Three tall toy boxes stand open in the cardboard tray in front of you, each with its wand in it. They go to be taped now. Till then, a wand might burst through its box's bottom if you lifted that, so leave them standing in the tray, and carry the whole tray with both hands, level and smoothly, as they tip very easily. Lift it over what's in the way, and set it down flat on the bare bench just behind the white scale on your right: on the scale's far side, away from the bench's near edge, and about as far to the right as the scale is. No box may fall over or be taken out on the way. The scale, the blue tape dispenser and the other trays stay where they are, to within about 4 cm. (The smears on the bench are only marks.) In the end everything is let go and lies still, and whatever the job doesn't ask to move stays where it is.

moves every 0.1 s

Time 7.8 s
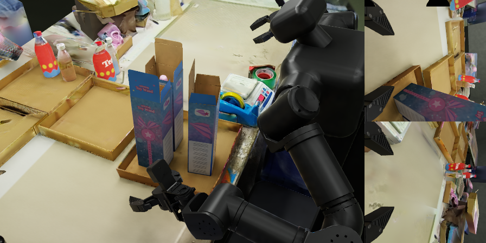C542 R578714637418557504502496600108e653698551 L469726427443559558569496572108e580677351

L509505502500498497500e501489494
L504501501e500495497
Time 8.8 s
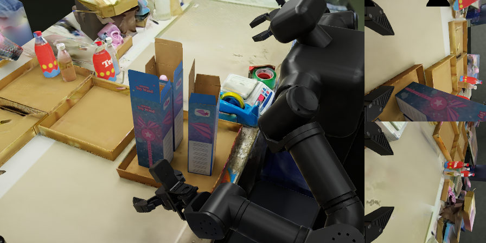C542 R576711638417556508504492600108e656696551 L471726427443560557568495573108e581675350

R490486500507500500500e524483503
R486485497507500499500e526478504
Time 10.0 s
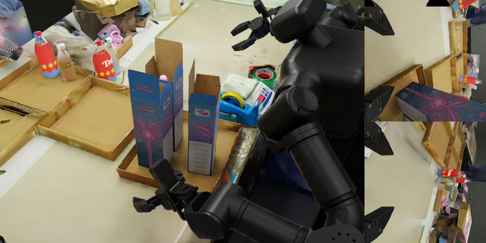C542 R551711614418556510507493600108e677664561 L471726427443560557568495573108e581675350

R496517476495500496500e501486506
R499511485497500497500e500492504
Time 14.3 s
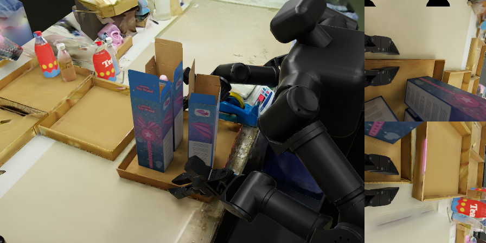C542 R488745542433568529536495593029e608705550 L491746443434565537536485592028e595682360

R503509499500500500471 L499505502501500500472
R502505500500500500471 L500501502501500500472
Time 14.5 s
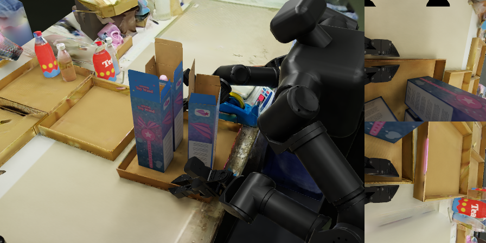C542 R488746543433568530536495593012e609705550 L491747443433565537536485592011e594683360

R502503500500500499482 L500500501500500500481
R501503496 L502500503
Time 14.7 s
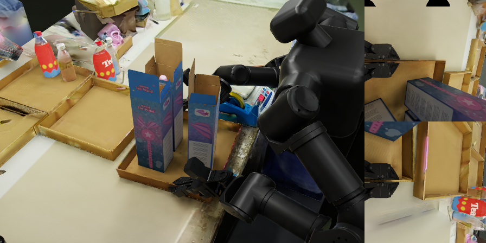C542 R488747543433568531537494593004e609705550 L491747443433565536535485592004e594683360

R501503496 L502500503
R501503496 L502500503
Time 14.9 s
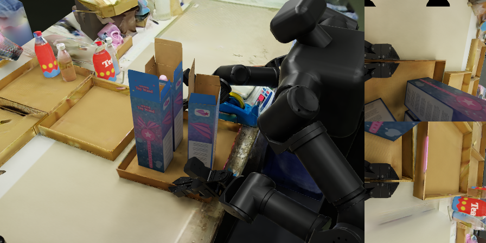C542 R488747543433568531537494593004e609705550 L491747443433565536535485592004e594683360

R501502496 L502500503
R501502497 L502500503
R501502497 L502500503
R501502497 L502500503
R501502497 L502500503
R501502497 L502500503
R501502497 L502500503
R501502497 L502500503
R501502497 L502500503
R501502497 L502500503
R501502497 L502500503
R501502497 L502500503
R501502497 L502500503
R501498497 L502495503
R501494497 L502491503
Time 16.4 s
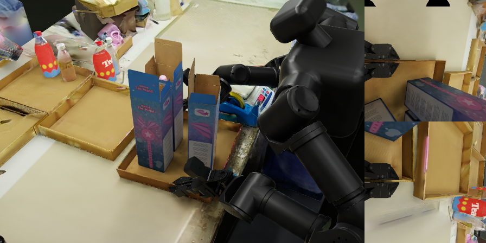C542 R489746543434568530536494593005e609705550 L491747442434566536535485592004e594683360

R500485497 L502482503
R498475498 L500474503
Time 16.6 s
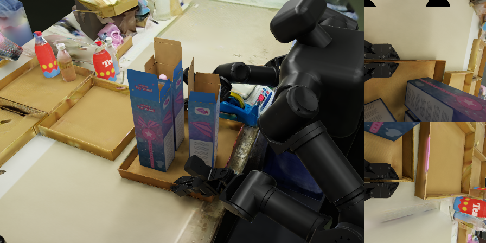C542 R490745543435570530536493593005e608705550 L492745442435567535535485592004e595682359

R495472499 L497472504
R495475499499500503496 L496474504502501503496
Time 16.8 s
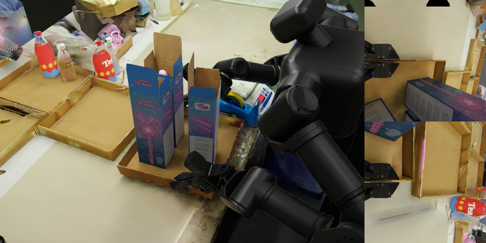C542 R490740543434569530536494593005e607705550 L492741442434567536535485592004e595681359

R496485498 L498483504
R496491499 L498490504
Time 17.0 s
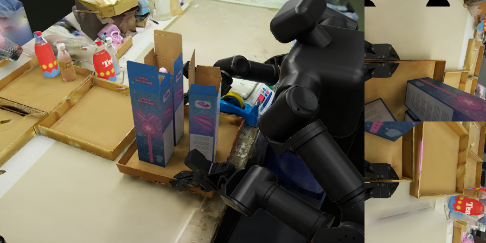C542 R489739543434569530536494593005e607705550 L492739442434566536535485592004e595680359

R497494499 L498493505
R497494499 L498492505
R497494499 L498492505
R497494499 L498492505
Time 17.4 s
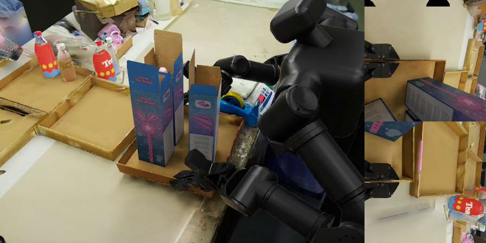C542 R489738543434569530536494593005e607705550 L491739442434566536535485592004e595680358

R498495499 L499494504
R498497499 L499495504
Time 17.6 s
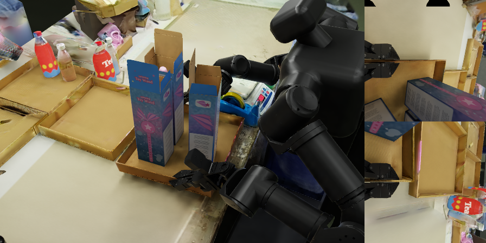C542 R489738543434569530536494593005e607705550 L491738442434565536535485592005e595680358

R499498499 L500496504
R499498498 L500496504
R499498498 L500496503
R499499498 L500497503
R499499498 L500497503
R499499498 L500497503
R499499498 L500497503
R499499498 L500497503
R499499498 L500497503
R499499498 L500497503
R500491499 L499489502
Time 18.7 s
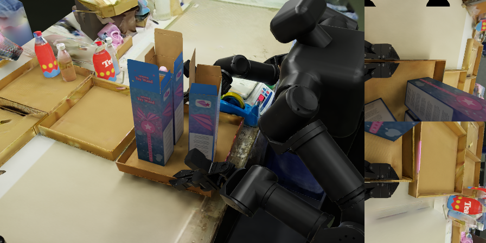C542 R489737543434569530536495593005e607705550 L491738442434565536536485592005e595680358

R500483500 L499481500
R497468502 L497466502
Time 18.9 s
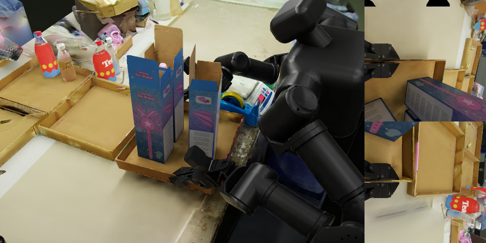C542 R489733543434569530536495593005e605705550 L491733442434566537536484592005e595679358

R495458503 L496457504
R487456512 L487455512
